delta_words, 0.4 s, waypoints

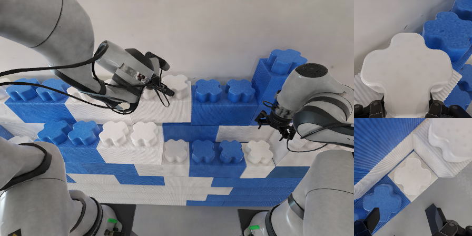R 395 605 446, 11 99 13, 73 0 -68, 89. L -48 500 618, 51 76 40, 66 -4 -75, 57. Camera 1603, -1 74 67, 100 2 0

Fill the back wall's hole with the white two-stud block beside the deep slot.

R right 0 open 1 L right 3 down 30 away 5 tipnear 2 tipleft 2 close 41
